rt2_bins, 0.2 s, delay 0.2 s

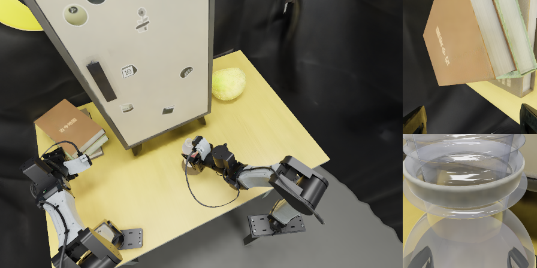R 290 4 133, 62 74 -26, 77 -64 -1, 60. L 285 469 178, 81 23 -54, -52 -14 -84, 75. Camera -122 -19 971, 50 -3 -87, -10 -100 -2

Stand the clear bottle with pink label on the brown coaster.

0 127 128 123 126 128 129 110 128 128 128 128 128 128 64
